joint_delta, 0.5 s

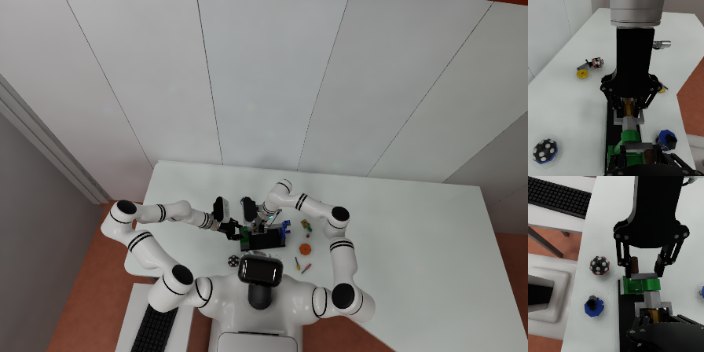R joints 83 101 47 59 87 -76 139, 330 43 157, -6 25 -97, 98 19 -1, 18. L joints -55 -55 -9 -98 -154 20 -92, 306 112 162, 12 -62 -77, -98 -20 1, 41. Camera -161 6 1423, 51 2 -86, 8 -100 3

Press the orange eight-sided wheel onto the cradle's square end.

R501499500501501499500507 L498499501500500498499509
